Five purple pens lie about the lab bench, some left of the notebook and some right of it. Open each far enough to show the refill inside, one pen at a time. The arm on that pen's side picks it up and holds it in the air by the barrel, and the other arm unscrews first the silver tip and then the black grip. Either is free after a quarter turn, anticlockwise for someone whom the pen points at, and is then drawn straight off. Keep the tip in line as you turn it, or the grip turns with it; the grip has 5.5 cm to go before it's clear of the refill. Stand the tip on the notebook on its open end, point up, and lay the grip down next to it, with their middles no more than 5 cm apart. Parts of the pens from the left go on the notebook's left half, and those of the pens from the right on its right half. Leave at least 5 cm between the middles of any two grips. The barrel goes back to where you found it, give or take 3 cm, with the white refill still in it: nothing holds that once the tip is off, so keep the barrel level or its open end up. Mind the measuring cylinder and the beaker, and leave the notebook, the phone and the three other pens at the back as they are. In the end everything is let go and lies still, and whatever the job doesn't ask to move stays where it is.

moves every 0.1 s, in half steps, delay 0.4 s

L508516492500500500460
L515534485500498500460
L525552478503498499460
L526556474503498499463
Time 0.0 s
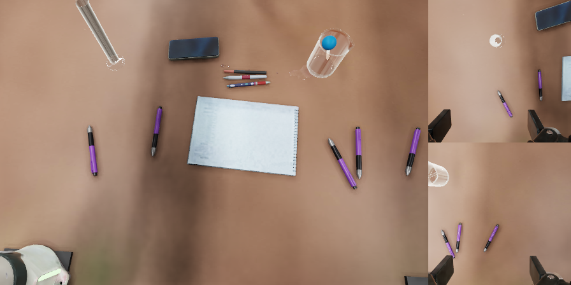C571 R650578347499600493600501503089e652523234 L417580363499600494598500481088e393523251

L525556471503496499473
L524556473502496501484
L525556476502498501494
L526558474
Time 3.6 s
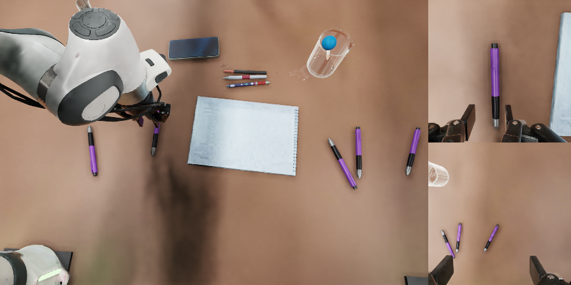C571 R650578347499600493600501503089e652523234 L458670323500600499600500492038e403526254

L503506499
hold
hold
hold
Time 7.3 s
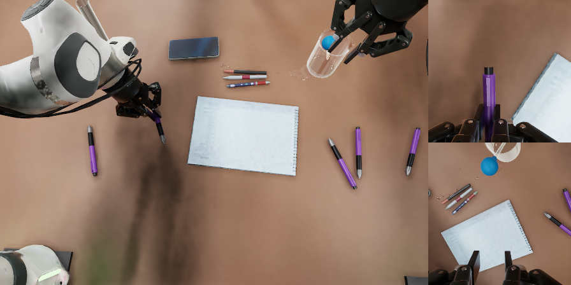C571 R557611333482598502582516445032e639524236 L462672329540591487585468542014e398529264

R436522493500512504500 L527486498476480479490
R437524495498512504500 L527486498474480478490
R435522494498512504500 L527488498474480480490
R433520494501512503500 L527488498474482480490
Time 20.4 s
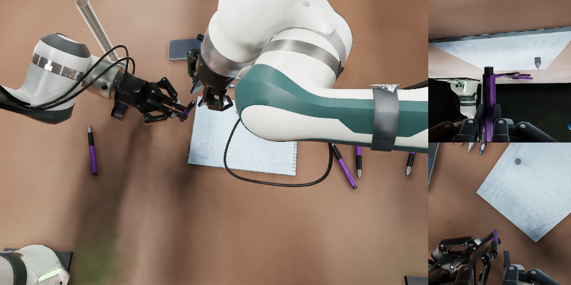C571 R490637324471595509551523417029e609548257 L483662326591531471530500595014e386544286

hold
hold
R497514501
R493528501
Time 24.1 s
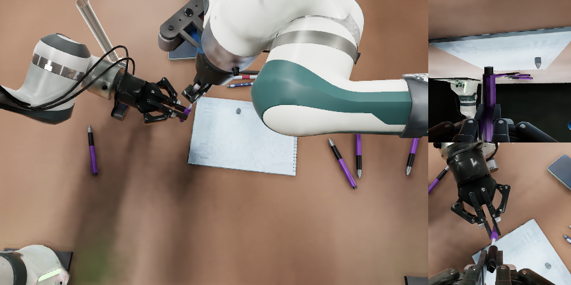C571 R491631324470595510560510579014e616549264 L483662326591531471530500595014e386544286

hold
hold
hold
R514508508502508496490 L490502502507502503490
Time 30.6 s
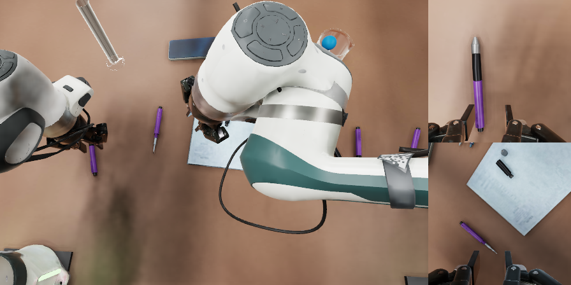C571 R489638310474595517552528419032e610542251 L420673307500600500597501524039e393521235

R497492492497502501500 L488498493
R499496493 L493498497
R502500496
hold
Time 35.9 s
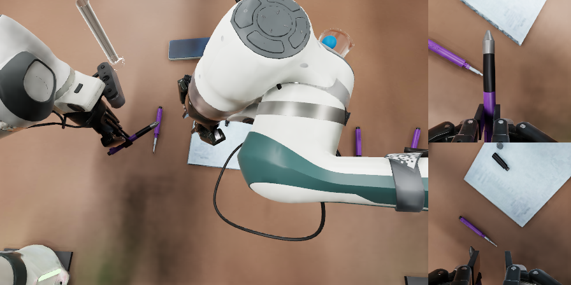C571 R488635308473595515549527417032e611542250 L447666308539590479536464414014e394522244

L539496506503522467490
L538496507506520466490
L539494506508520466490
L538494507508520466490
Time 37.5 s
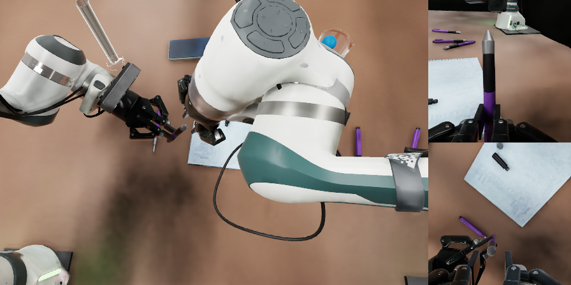C571 R488635308473595515549527417032e611542250 L476663311582538457457492410014e407537275

L516498504504500491490
L516496503504500491490
L513494501
L506498502
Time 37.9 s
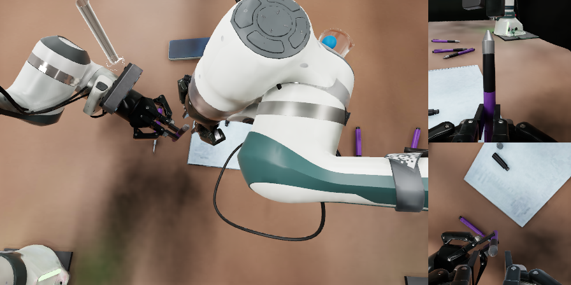C571 R488635308473595515549527417032e611542250 L479663311583534456454496411014e408539277

hold
L501496503
L502496501
L502496501
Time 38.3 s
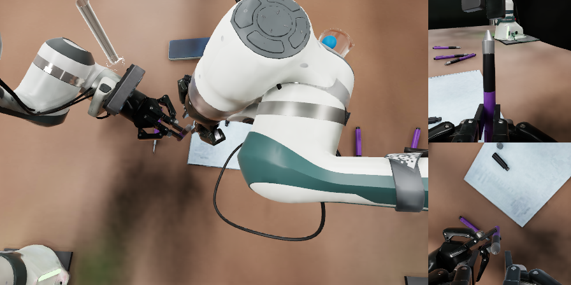C571 R488635308473595515549527417032e611542250 L481663312584531456454500411014e408540278

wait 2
R497512501500500500494
R495526502500500500494
R490534504500500500495
R486534507
R488524508
R491520507
R493516506
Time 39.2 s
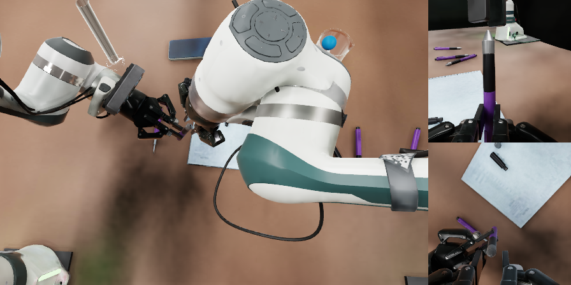C571 R487638308473595514550526417026e610543251 L481662312585531456454500411014e408540279

R491512505
R494506504502500501474
R496502505502500501474
R497502503502500501477
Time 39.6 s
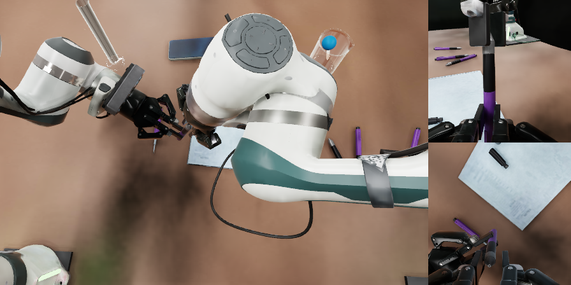C571 R486643309473595514550526417026e608546253 L481662312585531456454500411014e408540279

R499504502500500500487
R499504502500500500487
R497504501500500500487
R497504501512458492490
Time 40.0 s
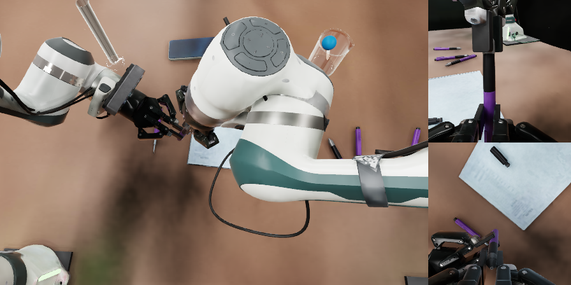C571 R485644309473595514550527417014e607546253 L481662312585531456454500411014e408540279

R497504501525416487490
R500502500526404485490
R502502501525404487490
R501502498526404485490
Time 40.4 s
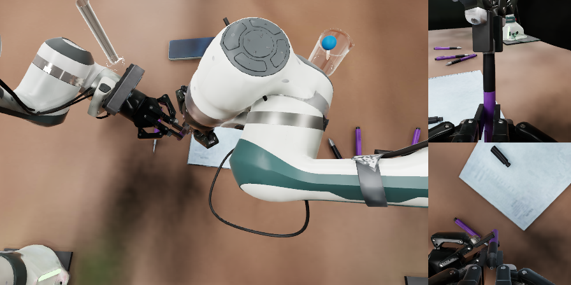C571 R485644309473595515555528421014e607546253 L481662312585531457454501411014e408540279

R500504500526404485490
R500504500526404485490
R500504500525404487490
R500504500525406487490
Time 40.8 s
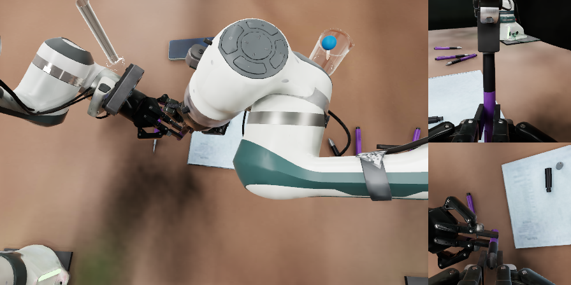C571 R485644309473595515594530483014e609548256 L481662312585531457454501411014e408540279

R501504498526406485490
R503494497515446491490
R506484496502488496490
R511468494
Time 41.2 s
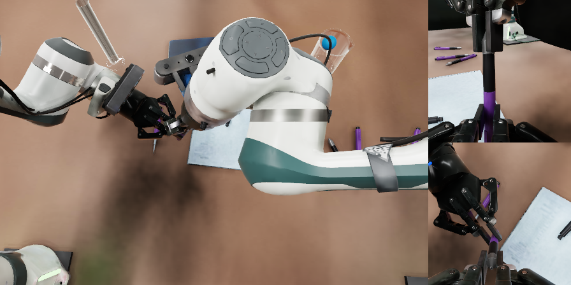C571 R485644309472595515582515555014e611549260 L481662312585531457454501411014e408540279

R515454491 L498506499
R513466495 L498508499
R508490497 L500504500
R499506497
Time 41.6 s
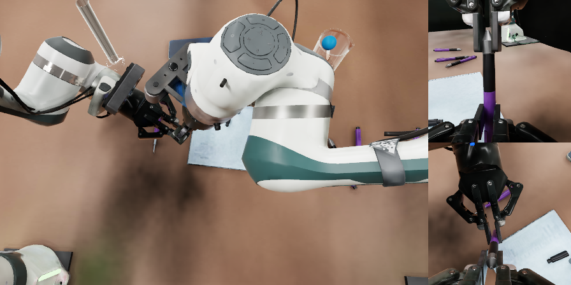C571 R485643309473595515561505579014e613549262 L482661312585530456454501411014e408540279

R497500501
R499494502
R499496502
hold
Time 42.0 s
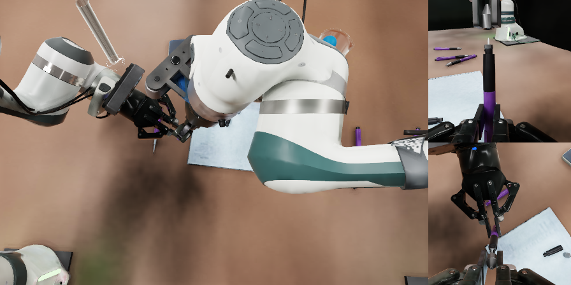C571 R487638308474595515561505579014e615546260 L481662312585531456454500411014e408540278

hold
hold
R519500506496506500490
R537502511494512500490
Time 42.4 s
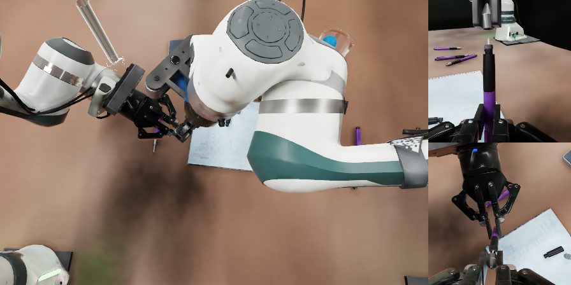C571 R487638308473595515561505579014e615546260 L481662312585531456454500411014e408540279

R557504515491520496490
R560506512489526495490
R561512515489528495490
R561516519489530495490
R553532514490530494490
R546540510490528494490
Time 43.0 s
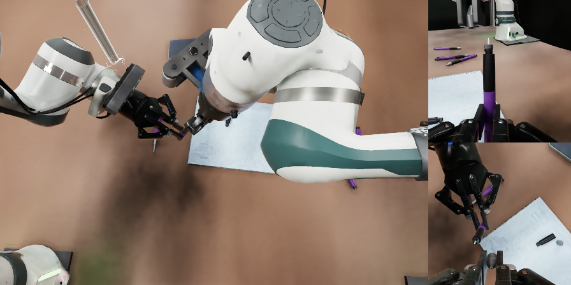C571 R495638311476596512570508571014e618544260 L482662312585531456454500411014e408540279

R532554507492528494490
R523560507492530494490
R509566504492530494490
R504566506492530494490
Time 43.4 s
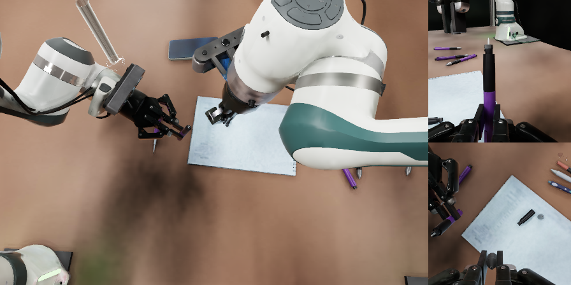C571 R507643314483598509584510554014e622542259 L482662312585531456454501411014e408540279

R501564507494530493490
R500566504495530491490
R499564502495530491490
R500566504495530491490
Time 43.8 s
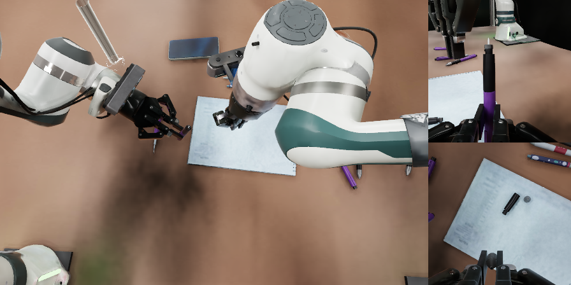C571 R512656315489599505594509533014e619545262 L482662312585531456454501411014e408540279

R501560507496526494490
R500552504496520494490
R499538502498516495490
R499520502499508497490
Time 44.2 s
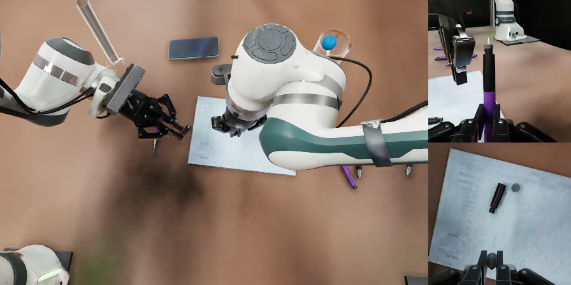C571 R513669315495600502599504511014e614552265 L482662312585531456454501411014e408540279

R497516501
R501518503500502500490
R501526503
R497522501
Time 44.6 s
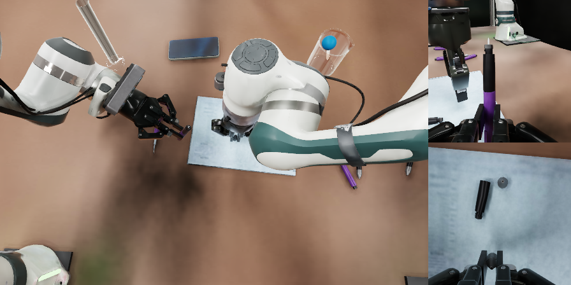C571 R514679316500600500600500498014e610558267 L482662312585531456454501411014e408540279

R497516503
R498514504500502500490
R498518504
R497516503
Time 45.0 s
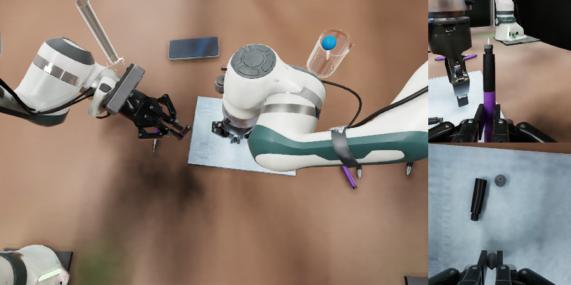C571 R514683316500600499600500497014e609559268 L482662312585531456454501411014e408540279

R497508501
R497506501
R497506501503502499515
R497506501503502499515
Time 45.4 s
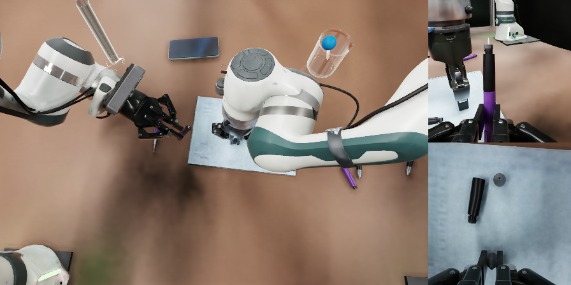C571 R514685316500600499600500496014e608561268 L482662312585531456454501411014e408540279

R497506501500500500515
R498504504500500500507
hold
hold
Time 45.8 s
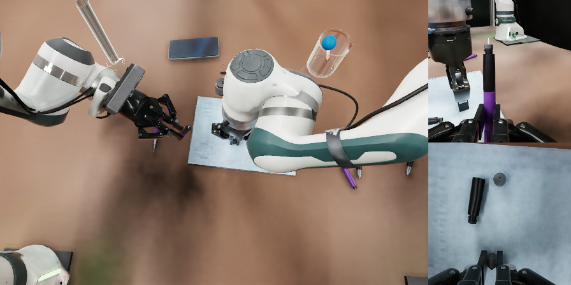C571 R514686316500600500600500495018e608561268 L482662312585531456454501411014e408540279

hold
R502478501
R502456501
R501432498501506503500
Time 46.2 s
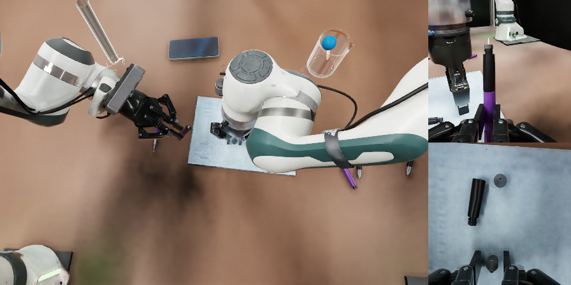C571 R514686316500600500600500495029e607561268 L482662312585531456454501411014e408540279

R500426494500512504500
R499428493501524507500
R496428494502534510500
R494426493503536512500
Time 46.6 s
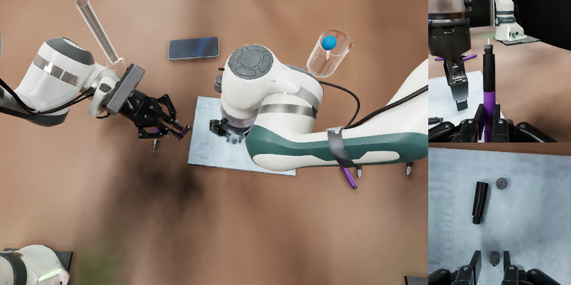C571 R514680317500600501600500494029e608559267 L482662312585531456454501411014e408540279

R496428494503536512500
R494430493501536513500
R490432494501536513500
R480434491501536513500
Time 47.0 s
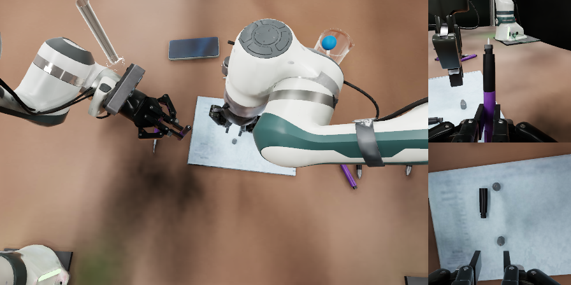C571 R512665316494600503597506475029e612550262 L482662312585531456454501411014e408540279

R472436488501538513500
R458448482500536515500
R449460483498536514500
R445480481498532514500
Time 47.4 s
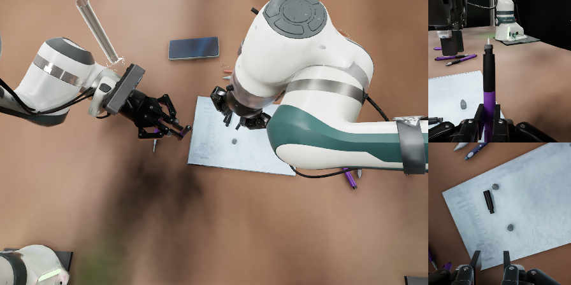C571 R510650316486599507585515450029e616542255 L482662312585531456454501411014e408540279

R450490485498526510500
R459498489499522508500
R477500499500512504500
R481498499500506504500
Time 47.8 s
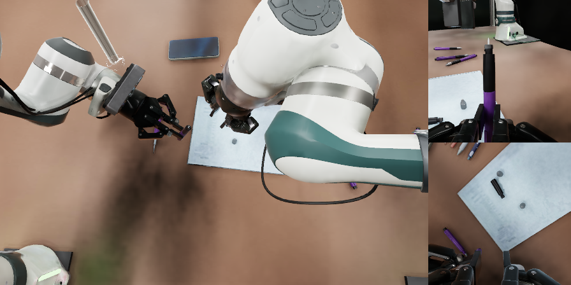C571 R501639312478597511567523429029e616539251 L482662312585531456454501411014e408540279

R482500497498506504500
R477500493499506502500
R481500494499504502500
R486498496500504500500
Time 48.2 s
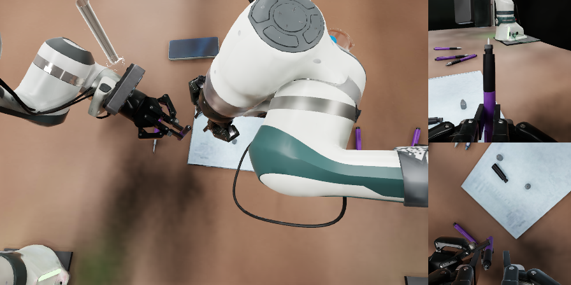C571 R494638310475596513556526421029e612541250 L482662312585531456454501411014e408540279

R487498499499504502500
R484500496499504502500
R486500496
R492500499502502501500
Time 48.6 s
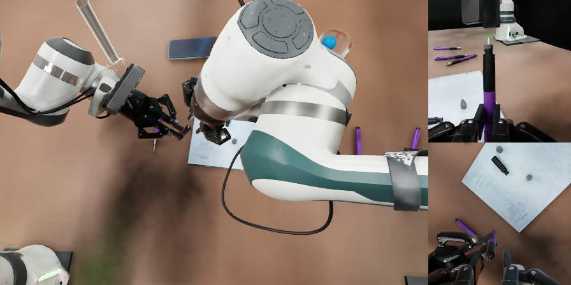C571 R490638309473595514552526419029e611542250 L482662312585531456454501411014e408540279

hold
hold
hold
hold
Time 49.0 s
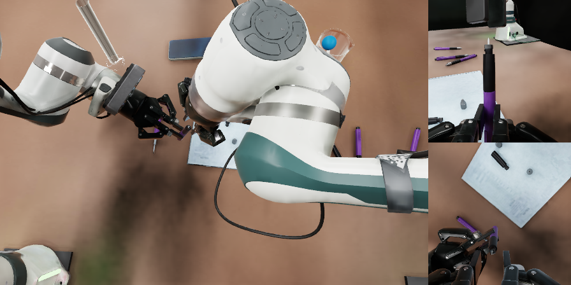C571 R487637308473595514550526418029e609542250 L482662312585531456454501411014e408540279

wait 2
R495516502
R491530505
R488540508
R487534510
R489524506
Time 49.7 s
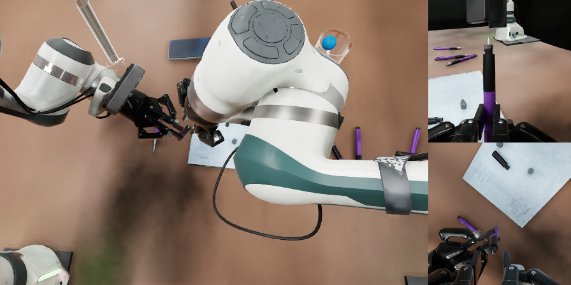C571 R487638308473595514550527418029e609543250 L482662312585531456454501411014e408540279

R490522502
R494518504
R496512505
R497504503500502500472
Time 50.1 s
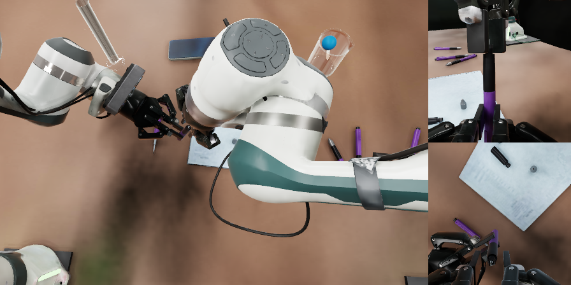C571 R485645309473595514550527418029e606546252 L482662312585531456454501411014e408540279

R497500501500500500472
R497500501500500500474
R499500502500500500485
R500502500500500500488
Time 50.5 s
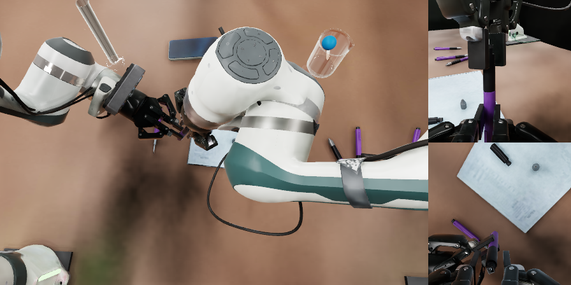C571 R484648310473595514550527417028e605548253 L482662312585531456454500411014e408540279

R500502500500500500488
R500502500512458492488
R500502500523416486490
R500500500526404485490
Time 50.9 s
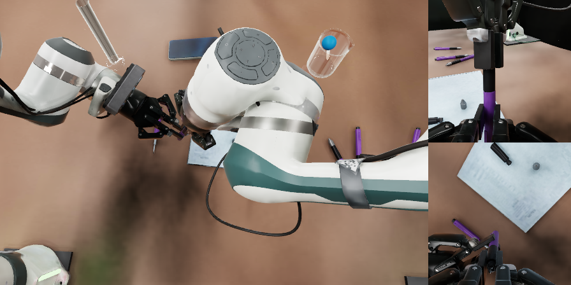C571 R484648310473595515549527417013e605548253 L482662312585531457454500411014e408540279

R500500500525404487490
R500500500526404485490
R500500500526404485490
R500500500526404485490
R500500500526404485490
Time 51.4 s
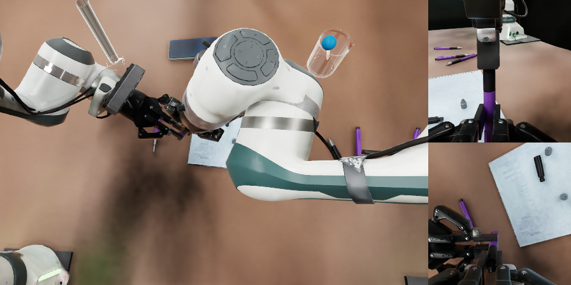C571 R484649310473595515588531464013e606549255 L481662312585531457454500411014e408540279

R498500499526404485490
R498500499526404485490
R503488497514446493490
R506474496501488498490
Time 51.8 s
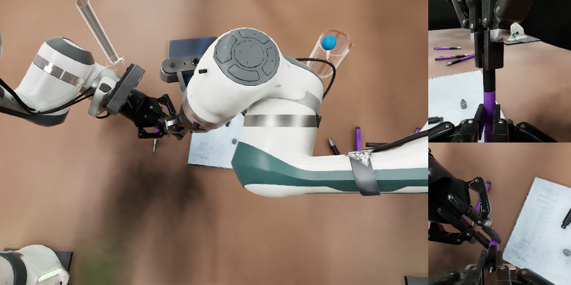C571 R484649310473595515590519538013e608551259 L481662312585531457454500411014e408540279

R512452492
R518436488 L496508500
R523422486 L497506501
R526428485
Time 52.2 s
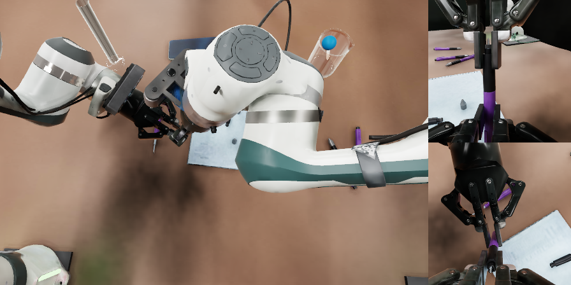C571 R484648310473595515561505579013e610551262 L482662312585530456454501411014e408540279

R517458490
R507488494
R499508497
hold
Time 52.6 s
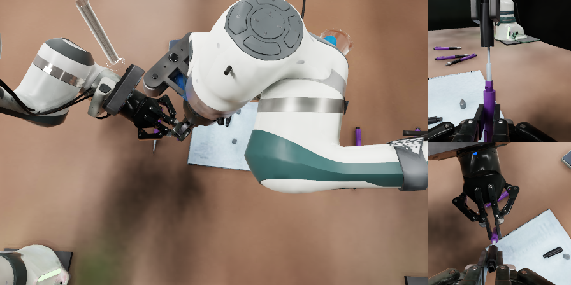C571 R487635308473595515561505579013e614546259 L481662312585531457454501411014e408540279

R500496500
hold
hold
hold
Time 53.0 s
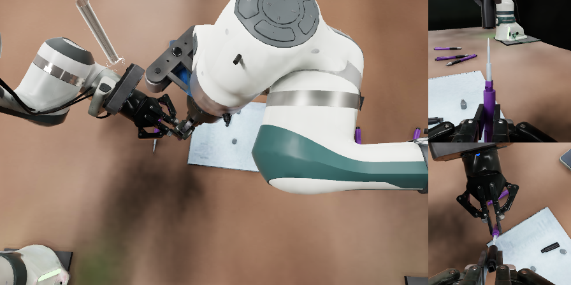C571 R489632307474595514561505579013e616543257 L482662312585531457454501411014e408540279

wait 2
R516508503503508499490 L486502498496498509490
R531518504505514498490 L471504497493496517490
R539526506510524496490 L461502494492492525490
R537530505512532497490 L462500493489490532490
R530536506515534495490 L464502492489488537490
R525540508514532497490 L468502493490486535490
